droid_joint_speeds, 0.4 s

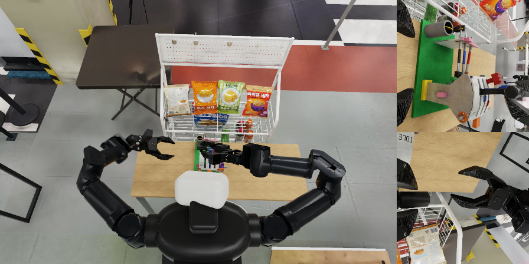R joints 87 -118 -75 -139 -38 34 1, 432 -7 254, 49 67 -56, 77 -3 63, 31. L joints 92 130 46 -73 73 -29 -49, 475 141 138, 5 -88 -47, -100 -5 0, 80. Camera -112 20 1347, 50 -1 -86, 0 -100 1

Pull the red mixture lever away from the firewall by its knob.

[-0.14, 0.19, -0.09, -0.24, -0.17, 0.09, 0.09, 0.67, 0.00, 0.00, 0.00, 0.00, 0.00, 0.00, 0.00, 0.14]
